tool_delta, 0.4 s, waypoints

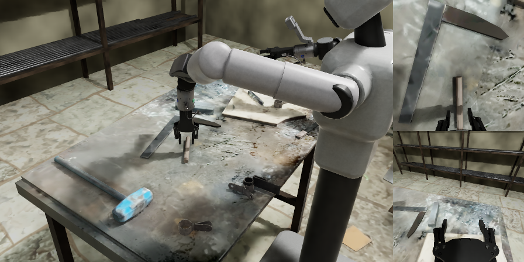R 270 561 1475, -90 25 35, 35 -2 94, 70. L -36 744 1112, 0 100 4, 100 0 -3, 38. Camera 796, 0 54 84, 100 0 0

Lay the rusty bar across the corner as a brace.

L500502538500500500499
